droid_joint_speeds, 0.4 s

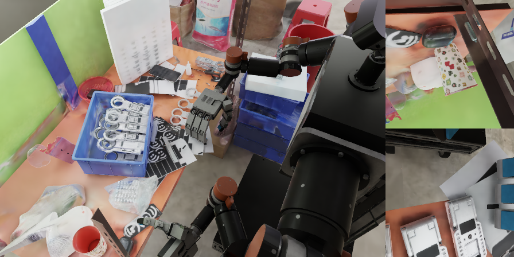R joints 147 -90 -120 -36 -68 -70 92, 392 -72 22, -10 5 -99, -60 -80 2, 61, tips -100 -57 141, -115 -134 143, -86 -148 140, -59 -164 137. L joints -96 -87 -40 89 95 -130 31, 386 485 148, 94 2 -33, -13 95 -30, 144, tips -105 35 147, -157 205 127, -127 222 126, -95 234 127. Camera 128 617 1039, 28 -53 -80, -88 -47 0

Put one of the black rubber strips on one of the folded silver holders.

[-0.04, 0.07, 0.02, -0.12, -0.03, 0.00, 0.09, 0.47, 0.000, 0.005, 0.002, -0.011, -0.016, 0.003, -0.011, -0.016, 0.003, -0.010, -0.017, 0.003, 0.00, 0.00, 0.00, 0.00, 0.00, 0.00, 0.00, 0.00, 0.000, 0.000, 0.000, 0.000, 0.000, 0.000, 0.000, 0.000, 0.000, 0.000, 0.000, 0.000]
